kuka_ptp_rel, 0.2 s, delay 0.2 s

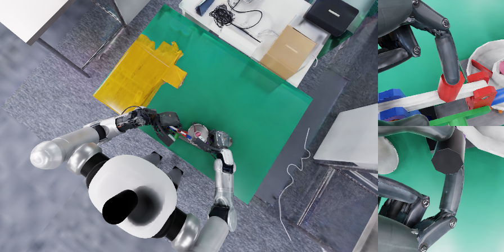R joints -32 -20 46 -68 33 13 -1, 431 -123 78, -1 41 -91, 97 23 10, 18, tips 70 131 57, 54 126 141, 33 96 74, 11 104 76, -12 113 68. L joints -20 10 -33 -98 -33 -46 12, 327 45 161, -24 -46 -86, -74 65 -14, 31, tips 48 -126 90, 4 -136 149, -10 -96 73, -31 -98 75, -50 -97 68. Camera 291 -68 1117, 11 7 -99, 59 -80 1

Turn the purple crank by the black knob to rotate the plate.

R: PTP_REL {A1 0.45, A2 -0.09, A3 0.04, A4 -0.72, A5 0.05, A6 0.00, A7 0.45}
R: GRIP(12.3)
L: GRIP(30.1)
